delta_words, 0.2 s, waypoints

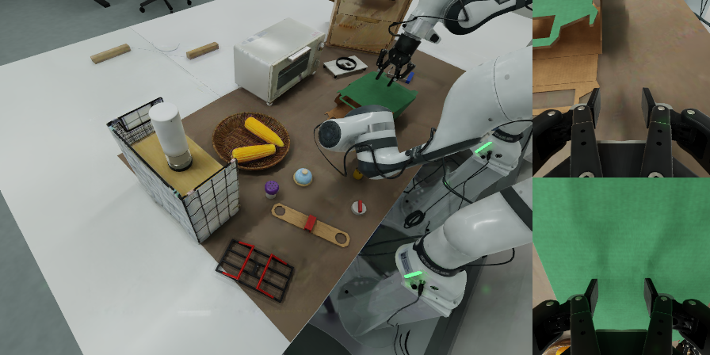R 496 565 880, -25 94 -21, 66 0 -75, 51. L 409 644 632, 64 57 51, 59 6 -81, 44. Camera 716, 5 82 57, 100 -6 0

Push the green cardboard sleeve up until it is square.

R right 10 down 9 near 8 tipnear 1 cw 1 close 1 L left 18 down 4 away 13 tipnear 1 ccw 3 tipright 4 open 1
